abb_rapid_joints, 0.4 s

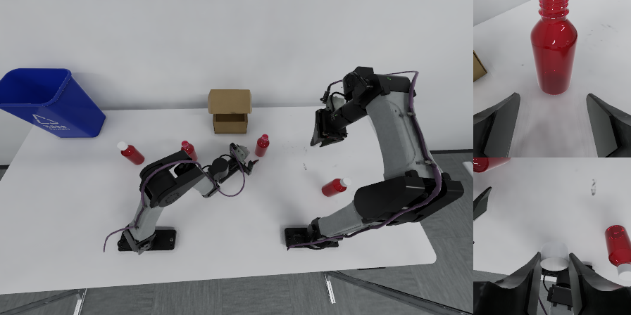R joints -5 98 103 -85 -11 -2, 305 -308 229, 18 17 -97, -3 -98 -18, 31. L joints -50 129 47 81 0 0, 341 -89 61, 65 -76 -2, -76 -65 -1, 78. Camera -1 1 728, 44 -3 -90, -1 -100 3
T_ROB_R: MoveAbsJ [-5.2,98.3,102.8,-84.8,-10.8,-2.0], vmax, fine, tool0;
T_ROB_R: g_MoveTo 30.7;
T_ROB_L: MoveAbsJ [-49.7,129.4,47.4,81.1,-0.3,0.2], vmax, fine, tool0;
T_ROB_L: g_MoveTo 77.7;

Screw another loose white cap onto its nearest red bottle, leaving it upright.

T_ROB_R: MoveAbsJ [-0.1,92.9,98.7,-84.1,-9.8,-62.1], vmax, fine, tool0;
T_ROB_R: g_MoveTo 24.1;
T_ROB_L: MoveAbsJ [-49.7,128.9,47.3,80.7,-0.2,0.2], vmax, fine, tool0;
T_ROB_L: g_MoveTo 78.5;
